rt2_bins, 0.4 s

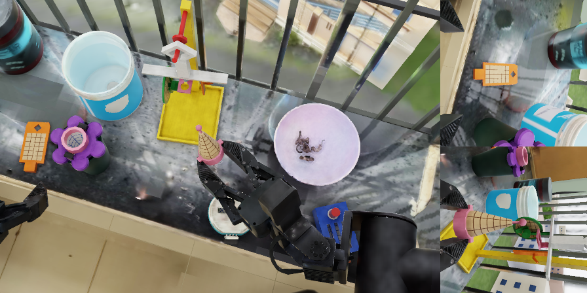R 395 -2 92, 83 46 -33, 48 -87 1, 39. L 430 342 60, 59 -15 -80, -26 -97 -1, 103. Camera 174 34 891, 28 -6 -96, -21 -98 0

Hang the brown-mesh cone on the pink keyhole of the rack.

0 156 146 124 139 102 129 255 128 128 128 128 128 128 1
